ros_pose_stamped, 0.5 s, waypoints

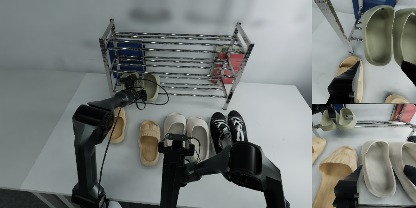R 287 15 70, 90 -2 -44, -1 -100 1, 100. L 505 254 117, 67 17 -72, 25 -97 0, 100. Camera -197 63 806, 69 6 -72, 9 -100 0
right_pose: {position: {x: 0.2874, y: 0.0146, z: 0.0698}, orientation: {x: 0.849, y: -0.002, z: 0.528, w: 0.008}}
right_gripper: {position: 0.0998}
left_pose: {position: {x: 0.5048, y: 0.2538, z: 0.1169}, orientation: {x: -0.920, y: -0.115, z: -0.371, w: 0.048}}
left_gripper: {position: 0.0998}

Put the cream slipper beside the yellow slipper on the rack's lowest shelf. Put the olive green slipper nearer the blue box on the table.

right_pose: {position: {x: 0.2827, y: 0.0147, z: 0.0196}, orientation: {x: 0.857, y: 0.006, z: 0.516, w: -0.002}}
right_gripper: {position: 0.0580}
left_pose: {position: {x: 0.5455, y: 0.2640, z: 0.0914}, orientation: {x: -0.920, y: -0.104, z: -0.376, w: 0.045}}
left_gripper: {position: 0.0584}
